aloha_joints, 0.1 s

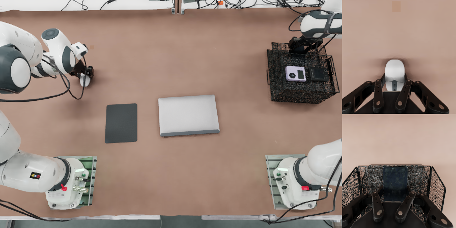R joints -10 29 1 -108 -4 136 -2, 615 -637 90, -3 -2 -100, -10 -99 3, 73. L joints -13 26 11 -132 -13 157 7, 520 520 14, 0 0 -100, -1 -100 0, 58. Camera -48 35 1022, 32 1 -95, -1 -100 -1
[-0.225, 0.454, 0.195, -2.306, -0.220, 2.734, 0.127, 0.66, -0.176, 0.504, 0.022, -1.893, -0.063, 2.375, -0.027, 0.83]

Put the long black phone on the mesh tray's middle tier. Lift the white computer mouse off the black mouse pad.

[-0.225, 0.454, 0.196, -2.306, -0.220, 2.734, 0.127, 0.20, -0.199, 0.474, 0.037, -1.956, -0.039, 2.437, -0.070, 0.36]
